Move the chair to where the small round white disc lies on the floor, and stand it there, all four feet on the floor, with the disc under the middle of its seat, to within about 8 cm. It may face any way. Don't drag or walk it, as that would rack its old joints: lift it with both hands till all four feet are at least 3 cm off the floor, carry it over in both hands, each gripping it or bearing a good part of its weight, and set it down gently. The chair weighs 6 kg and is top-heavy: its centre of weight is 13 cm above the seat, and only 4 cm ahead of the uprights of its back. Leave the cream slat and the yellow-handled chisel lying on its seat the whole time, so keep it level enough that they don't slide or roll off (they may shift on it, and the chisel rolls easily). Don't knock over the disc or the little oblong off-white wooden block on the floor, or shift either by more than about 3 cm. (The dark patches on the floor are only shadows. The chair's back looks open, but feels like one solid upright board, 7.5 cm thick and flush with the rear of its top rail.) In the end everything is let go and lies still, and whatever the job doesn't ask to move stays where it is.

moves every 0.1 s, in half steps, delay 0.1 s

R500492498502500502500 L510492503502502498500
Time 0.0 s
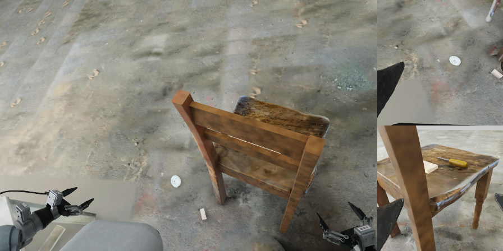C554 R568720313474526593596501527102e527715174 L346724340547556568583498444101e331690200

R499486496504498501500 L519486506503506494500
R501482494506498501500 L525482507505508491500e486468504
R501482494506498503500 L523482507505508491500e486458502
R501480494506498503500 L521490503501506494500
R503480494506500501500 L521486505503506494500
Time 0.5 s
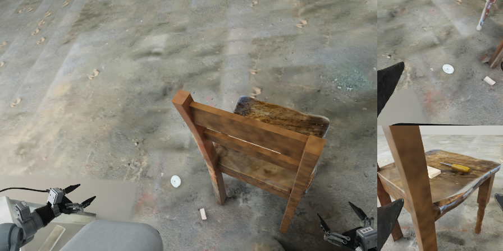C554 R568717312471522593596502529102e527716174 L351721341554551567580495440101e329686201

R503482494506500501500 L521484505503506494500e491478505
R499482494506498503500 L523484505503506494500e489472507
R501480494506498503500 L521488505503506494500
R503480494 L523484505503508494500
R501480494506500501500 L523484505503508492500
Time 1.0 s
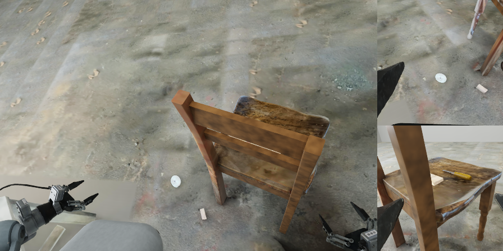C554 R568712311470517594595502530102e526716174 L357717343561545565576492435101e327683203

R499482492506498503500 L523482507505506491500e489486511
R501482492506498503500 L523482507505506491500e489482509
R503482494506500501500 L523488505503506494500
R501480494506500501500 L523486505503508494500
R499480494506498503500 L523484505503508494500
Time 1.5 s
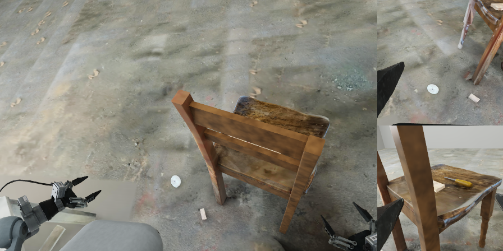C554 R568708309468513594595502532102e526717174 L363712345567538563571490430101e324681206

R501480494506498503500 L523482507503508494500
R503482494506498501500e503490496 L523482507505506491500
R501480494506498501500e503488494 L523482507505506491500
R501484494504498501500 L523484505503508492500
R499484494504498501500 L523484505503508494500
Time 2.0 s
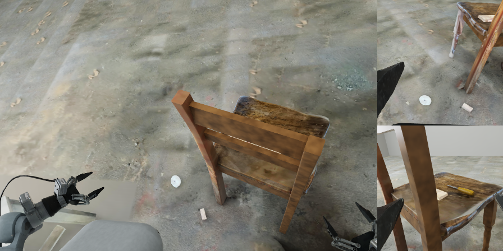C554 R567703307466507594594503534102e526716174 L369708346574531560566488426101e322683209

R499482494504498501500 L521484507505506493500
R499480494506498503500 L523482507505506491500
R501482494506498503500 L525482507503506492500
R501482494506498501500e503486492 L525482505503508494500
R501480494506500501500e505482489 L525482507505508493500
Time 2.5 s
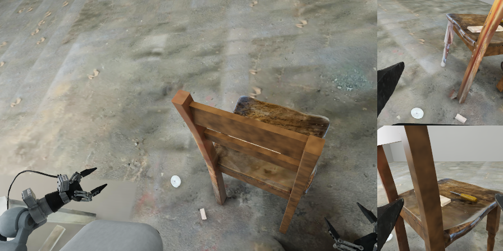C554 R567699306464502593593503536102e526717174 L375704348579524556560486421101e320684213

R501484494504500501500 L523482507505508491500
R501484494504498501500 L521484505503506492500
R499484494504498501500 L521484505503506494500
R501482494506498503500 L523484507505506493500
R499480494506498503500e505488495 L523482507505508491500
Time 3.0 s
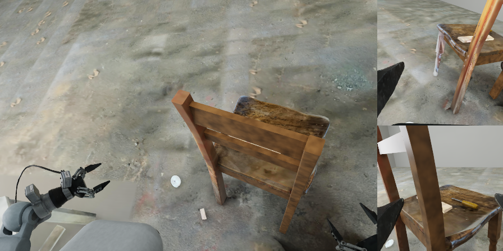C554 R567695304463497593593503537102e526714173 L381699350584517552554486417101e317685218

R501480494506498501500e505484491 L523484507503506492500
R499486494504498501500 L523484507503506492500
R501484494504498501500 L525482505505508493500
R501482494504498501500 L523484505505508493500
R501480494506498503500 L521484505503506492500
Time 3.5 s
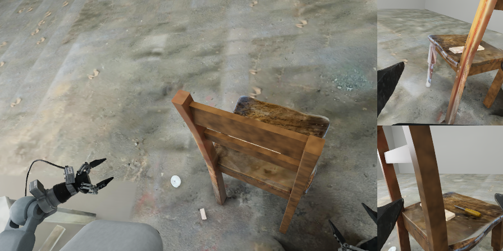C554 R567690303462492592592503539102e527713172 L388695352588509547548486414101e315685223

R499480494506498503500e503488494 L523484505503506492500
R499482494506498501500e505484491 L523482507505506493500
R499488496504498501500 L523482507505508493500
R499484494 L523484507503508492500
R499482494504498503500 L523484507503506492500
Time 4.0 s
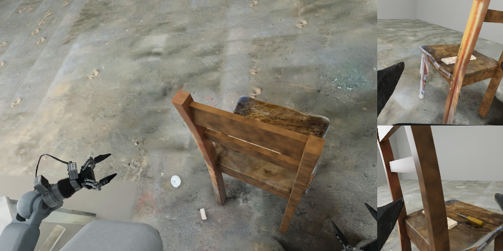C554 R567686301460487591591503540102e527711172 L394690353591501542542486410101e313685229

R499482494506498503500 L521484505503506494500
R499484494506498501500e505490495 L521484505503506494500
R499482494506498501500e505486493 L523484507505508493500
R499486494504498503500 L523484507505508491500
R499484494 L523484507503506492500
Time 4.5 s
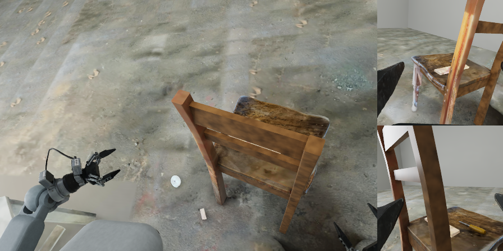C554 R566681300459481589591503542102e528710171 L400686355593494536535487407101e310684236

R499484494504498501500 L523484505503506494500
R499482494506496501500 L523482505503508494500
R499482494506498503500 L521484507503508494500
R499480496506498503500e505488495 L521486507503506494500
R499482494504498501500e505486493 L521484505503506492500
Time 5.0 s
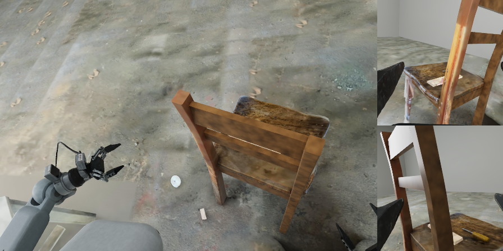C554 R566677298458476588590503544102e528711172 L406681356594487530529488405101e308682244

R499486496504498501500 L523484507505506491500
R501482494506498503500 L523484507505508493500
R499482494506498503500 L523484505503508494500
R499482494 L521484507503506494500
R499482494504498501500e504490498 L521486505503506494500
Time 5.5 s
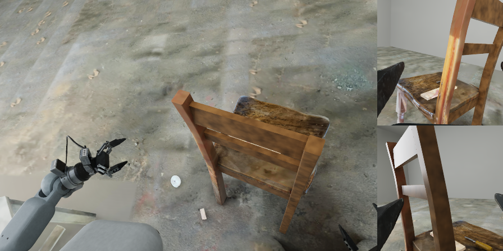C554 R566673297457472586589503545102e529710171 L412677358595479524522490403101e307678253

R497480492506498501500e506490497 L521486505503506494500
R497484494504496501500 L523486505503508494500
R499484494504496503500 L523484507503508492500
R501482494506498503500 L523484507505506491500
R499482494506498501500 L523486507505506493500
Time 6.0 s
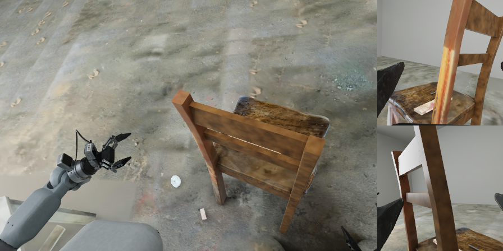C554 R566668295456467584588503547102e530709171 L418672360594471517516492402101e307674262

R499482494506498501500 L523488505503508494500
R499482494506498501500 L521488505501508494500
R499480494506498503500 L521490507501506494500
R499480494506498503500 L521488507503506494500
R499480494e504494498 L523488505503508494500
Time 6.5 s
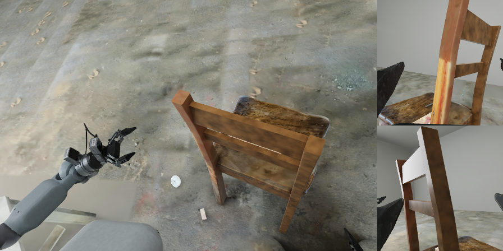C554 R566664293456462581587502549102e530710172 L424667361593465511509495401101e308669273

R499480492504498501500e504494498 L523488507503508494500
R497482494506498501500 L523488507503506494500
R497482494506498501500 L523488507503506494500
R497482494506498501500 L521488505503506494500
R497482494506496501500 L521486507503506494500
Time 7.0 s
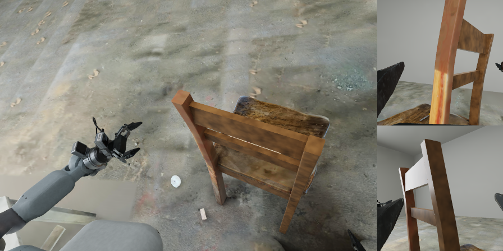C554 R566660292455458579587502550102e530710172 L430663362591458504503498400101e311665284

R497480494506496503500 L521486507505508493500
R499480494504498503500 L523484507505508493500
R499480494504498501500 L523486509503506494500
R497480492506498501500 L523486507503506494500
R497480494506498501500 L523486505503506494500
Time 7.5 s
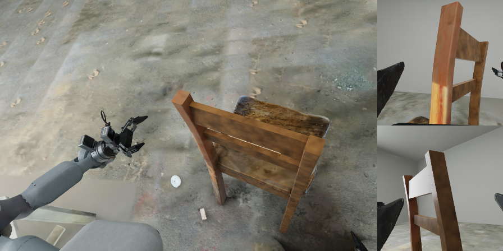C554 R565655290455453576586501552102e531711173 L436659364588453496497502400101e315663294

R497482494506498501500 L521486505503506494500
R498488496 L511492505503504496500e511512521
R498494498 L502498504e503512506
R498496500 L499502504
hold
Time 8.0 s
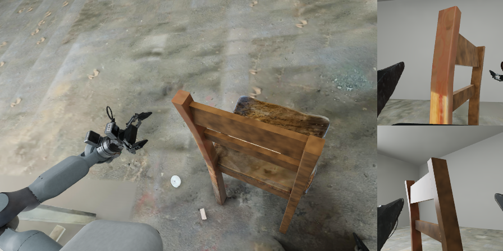C554 R565653289454451574585500552102e531712174 L440656365586450492493505400101e318663300

hold
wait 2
R497502510498496498500 L510502503501502504500
R495504523495494495500 L519504506501504506500
R494508531493494493500 L523502507503504508500
R496508531493496495500 L523502507505504507500
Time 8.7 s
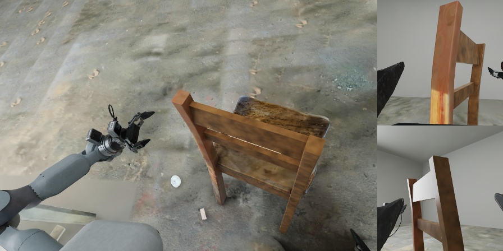C554 R564652292451453573583499555102e535711175 L442657365587452491492505400101e319663302

R496508531493496495500 L523502507505504507500
R497510527495496495500 L519502506503504508500e508504513
R497510527495496495500 L519500506503504508500e508506513
R498510529493494495500 L521502509503504508500
R496508529493494493500 L523504509503504508500
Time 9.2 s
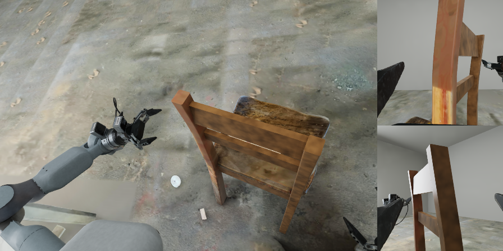C554 R562654299445459573581497559102e542708178 L448658367590458486488507401101e322662306

R496510529493494493500 L521504509505504507500
R496510529493496493500 L521502507505504507500
R497510527493496495500 L519502506503504508500
R497510527493496495500 L519502506503504508500
R498512531493494495500 L521502507505504507500
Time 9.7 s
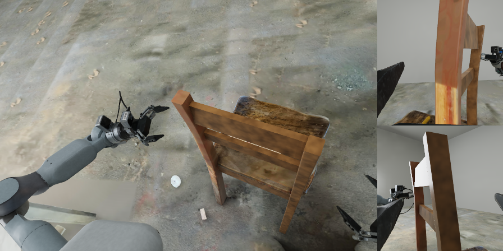C554 R560654306439466572577495563102e550705181 L453659369592465482484508402101e326660311

R496510531493494493500 L523502507505504507500
R498510531493496493500 L523502507505504507500
R498510529493496493500 L523502505505504509500
R497510527493496495500 L519502506503504508500e514500514
R497510527493496495500 L519500508503504508500e514502514
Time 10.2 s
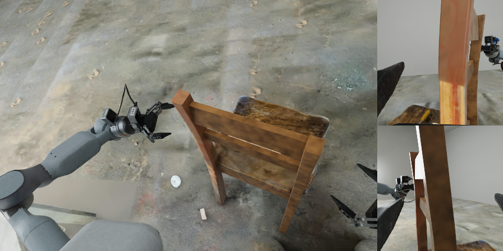C554 R558656313434473570574493567102e557701186 L459660370593472477479511403101e330657316

R498512529493494495500 L521504507503504508500
R498512531493494493500 L523504507503504508500
R498512531493496493500 L521504507503504508500
R496510529493496493500 L521502507505504507500
R497512527493496495500 L519502506505504507500
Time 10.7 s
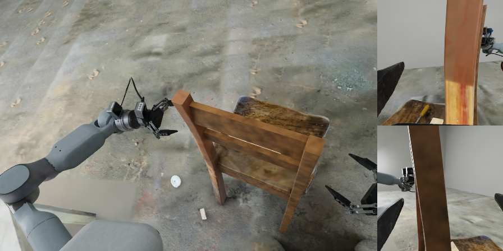C554 R556657320429480567570492571102e564697192 L464662372594479473475511404101e335657320

R491510523498494496500 L522500499502506504500
R484508520 L525498493502506502500
R478504521500494498500 L527500491502506500500
R476502519502494500500 L527500491502506500500
R480502517502494500500 L525502491502506500500
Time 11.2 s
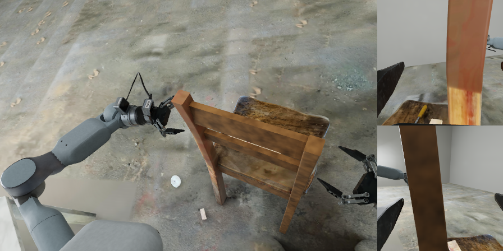C554 R552658325425483564566491575102e568694196 L471662371593482468470513405101e340655324

R480504517502496498500 L525500491504506498500
R478502519502496498500 L525500491504504498500
R476504517504494498500 L527500489504504499500
R476504517504494498500 L525500489504504499500
R485502512 L517500492e509510509
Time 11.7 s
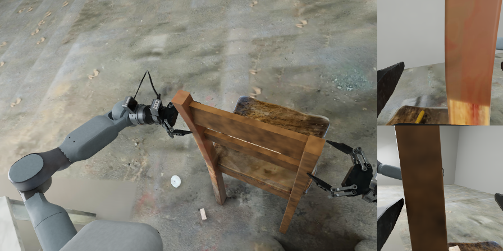C554 R547658329422483560562488577102e571692200 L477662369591482464466516407101e344655327

R487502510504498498500 L513500494506502497500e509512509
R485502510505498495500 L515500492507504495500
R481504512505498495500 L519500490508504497500
R483504512505498495500 L517502492506502497500
R485504510506498497500e509486507 L515500494506502497500
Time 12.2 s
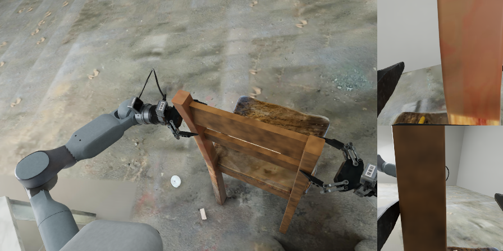C554 R543657332420482557560483578102e573690202 L482661367590482460464522409101e348656330

R491504507e506486503 L509502495
R493506505504498498500 L507500495506502499500
R491502507505498495500 L509500495508502497500
R491504507505498495500 L511500493508504497500
R493504507505498495500 L509502495506504497500
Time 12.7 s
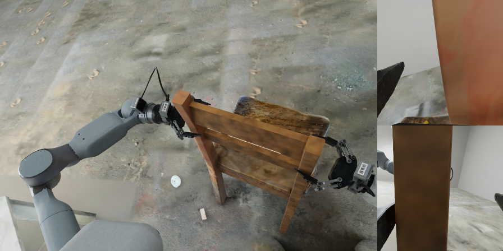C554 R539657333418482555558477578102e574688204 L484661365589482458463527411101e350657331

R495504507505498495500 L508502497506502497500e505518505
R495504507505498495500 L508502497508502497500e505520505
R497506506 L506498497
R495506505502500498500 L506498497
R495504505504500498500 L507500495504500498500
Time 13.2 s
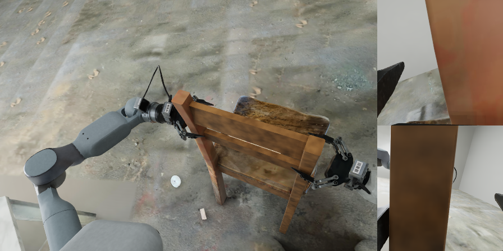C554 R538657334417482553556472578102e576687206 L486661365588482455462532413101e352659333

R493504505 L509500493
R493504507504500498500 L509502493504500498500
R495504505 L507502495e500518502
R493504505502502498500 L507502493504500499500e500520502
R493504505504502498500 L507498495
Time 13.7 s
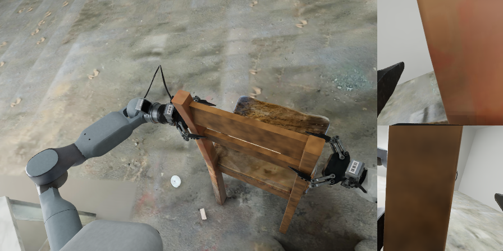C554 R536657335417482552555469577102e576687207 L488661364587482455463536414102e352661333

R494502503 L507500495
R498504502 L509500495
R497504504 L511500493
R497504504 L511500493e504514503
R497504504 L509500493e504514503
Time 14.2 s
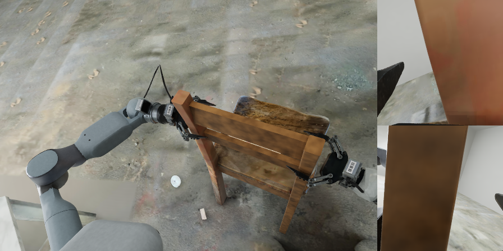C554 R535657336417481552555467576102e576687207 L488661364588483455464537415102e352662333

R499506504 L509500493
R499506504 L509500493
R497506504 L509500493
R497506504 L511500493
R499506504 L511500493
R499506504 L509500493
R497506504 L509500493
R497506504 L509500493
R499506504 L511500493
R499506504 L511500493
R497506504 L509500493
R500506502498502498460 L507500495500500498460
R502506502498502498460 L504500498500498498460
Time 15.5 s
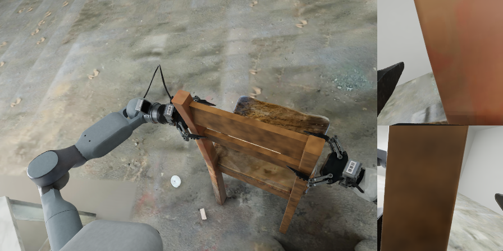C554 R535657336417481552555467576100e576687207 L488661364588482455464537415099e351663333

R504504503500504500460 L500500502500496498460
R505502505500506500460 L499498504500496500460
R506502503500506500460 L499498504500496500460
R508502503500506500460 L495498507500496500460e489512495
R508500503502506500490 L495498507e489516495
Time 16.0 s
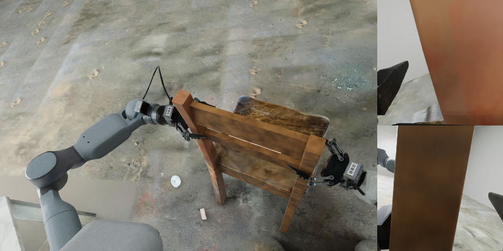C554 R536658335418482554556467576091e575688205 L488661364588482457465537414094e350664332

R508500503502506500490 L493498507500494498490
R510500503502508500490 L491498509500492498490
R513500504500510500490 L491498509500494498490
R515500506500510500490 L494498513500494500490
R517500508502510500490 L494498515500492500490
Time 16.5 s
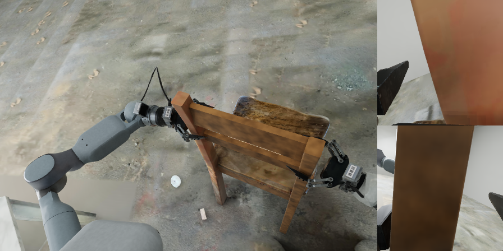C554 R535658334419482555558467575091e574689204 L487661363589482459467537413093e348666331

R517500508502510500490 L494498515500492500490
R517502508500510500490 L494498515500492498490
R517502510500508500490 L496498515500494498490
R517502510502506500490 L496498515
R515502508 L496498515
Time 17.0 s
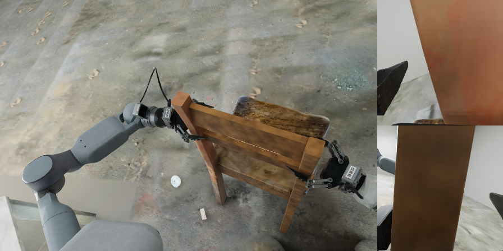C554 R536658334420482557559467574093e573690203 L487661363590482461469537412095e347665331

R515502508 L496498513
R515502506 L496498513
R515502506 L496498513
R513502506 L496498513
R513502506 L496498513
R515502506 L496498513
R513502506 L496498513
R513502506 L496498513
R513502506 L496498513
R513502506 L496498513
R513502506 L496498513
R515502510500510500490 L496498517500492500490
R518502514500514500490 L499498520500488500490
R518502514500516500460 L499498520502488500490
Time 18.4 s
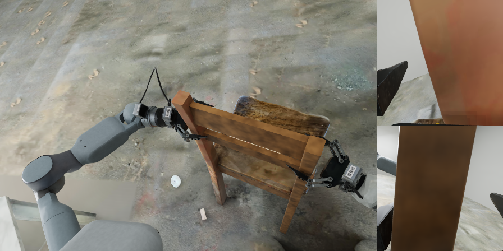C554 R536657335421482559561467572095e573690202 L487661364591482463471537412096e347665330

R516504512500514500460 L498500518502488500460
R516504514498514500460 L501500520502488500460
R516504516498516500460 L501500520500486500460
R514506516498516502460 L501500522500486500490e487510492
R508506513498512500460 L499500522500488500490e487512492
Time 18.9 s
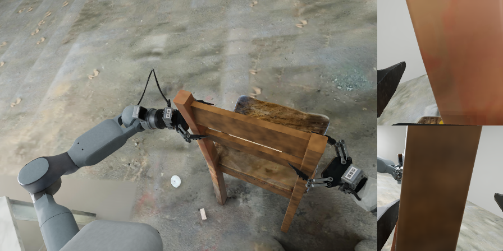C554 R539657337427481566568466565101e570692199 L488661365593482468477537410099e344665329

R505506511496510501460 L497500523500488498490
R508506513496512501460 L499502522500488500490
R510506515498512500460 L500502518500488500460
R512506515500512500490 L502502518500488500460
R514502516500512502490 L503496520500490498460
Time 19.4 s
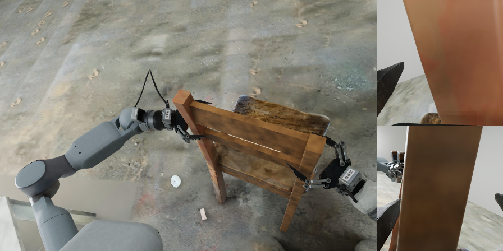C554 R538657336430482569570466563102e568693196 L487661366594482472480538410102e342666327

R514500518500512502490 L505492524499490496490
R517496520502512502490 L505488524499490496490
R517494520502512502490 L505484524499490496490
R517492520502512502490 L505482526501490494490
R516490518504512501490 L503478526501490494490
R517490520504512501490 L503478526501490494490
R517490520504512501490 L503480526501490494490e500508500
R517490520504512501490 L503480526501490494490e500508500
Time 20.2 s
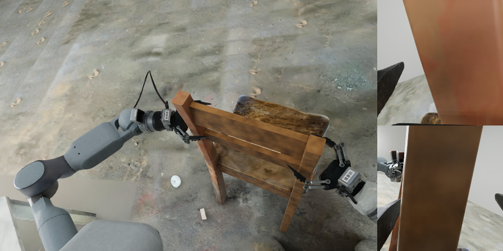C554 R538657336430482569570466563102e568694196 L487661366594482472481538410102e341666327

R517490520504512501490 L505478526501490494490
R517490520504512501490 L505480526501490494490
R517490520504512501490 L503480526499490494490
R517490520504512501490 L503480526499490494490
R517490520504512501490 L505480526501490496490
R517490520504512501490 L505480526501490496490
R517490520504512501490 L503480526501490494490
R517490520504512501490 L503480526501490494490
R517490520504512501490 L505480526499490494490
R517490520504512501490 L505480526499490496490
R517494520502512502490 L505484526499490496490
R517496520502512502490 L505488526499490496490
R517498520502512502490 L505492526499490496490
R517502520502512502490 L505496526499490496490
R515504520500512502490 L505498526500490498490
R515504522500512502490 L505500526500490498490
R517506522500512502490 L505502526498490500490
R517502522500512502490 L505498526500490498490
R517500522500514502490 L505492526500490498490
R517496520502514502490 L505488526499490496490
R517494520502512502490 L505484526499490496490
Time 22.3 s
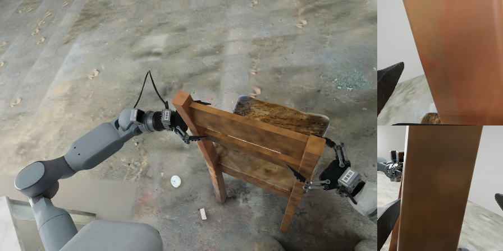C554 R538657336430483569571466562102e568694196 L486661366594482472481538410102e341667327

R517492522504512501490 L505482526499490496490
R517490520504512501490 L506478528501490494490
R519490520504512501490 L506478528501490494490
R517490522504512501490 L505480526501490494490
R517490520504512501490 L505480526501490494490
R517490520504512501490 L505480526501490494490
R517490522504512501490 L505480526501490494490
R517490522504512501490 L505480526501490494490
R517490520504512501490 L505480526501490494490
R517490520504512501490 L505480526501490494490
R517490522504512501490 L505480526501490494490
R517490522504512501490 L505480526501490494490
R517490520504512501490 L506480528501490494490
R517490520504512501490 L505480526501490494490
R517490522504512501490 L505480526501490494490
R517494522504512501490 L505484526499490496490
R517496522502514502490 L505488526499490496490
R517500522502514502490 L505492526499490496490
R517502524502514502490 L505496526500488498490
R517504524502514502490 L506498528500488498490
R517504526500514502490 L507500527498490498490
R518506528500514502490 L508502529498490498490
R520502528500514502490 L508498529498488498490
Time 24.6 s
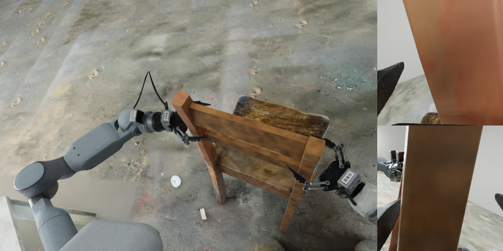C554 R538657335430483570571466562102e567694195 L486661365594482472481538410102e341667326

R519500526500514502490 L508492529500488498490
R519496526502514502490 L508488529499488496490
R519494526502514502490 L508484529499488496490
R519492526504514501490 L506482530499488494490
R519490526504514501490 L506478530501488494490
R519490526504514501490 L506478530501488494490
R519490526504514501490 L506478530501488494490
R519490526504514501490 L506478530501488494490
R519490526504514501490 L506478530501488494490
R519490526504514501490 L506478530501488494490
R519490526504514501490 L506478530501488494490
R519490526504514501490 L506478530501488494490
R519490526504514501490 L506478530501488494490
R519490526504514501490 L506478530501488494490
R519490526504514501490 L506478530501488494490
R519490526504514501490 L506478530501488494490
R519490526504514501490 L506478530501488494490
R519490526504514501490 L506478530501488494490
R519482522506512503490 L506466528501490492490
R519474520508510503490 L504454528503492490490
R516470518510508503490 L503448526502492488490
R516462514512508502490 L501438524504492485490
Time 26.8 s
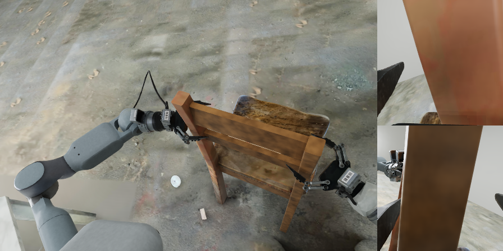C554 R538657336430482570571466562102e567694195 L487661366595483473481538409102e341667327

R515456510512510502490 L499428522506490483490
R515452508514510502490 L497424523506490483490
R515448508514510502490 L497418523506490481490
R515442508514510502490 L497412523506490481490
R515438508514510502490 L497408521506490481490
R515430508514510502490 L497400521506490481490e500498500
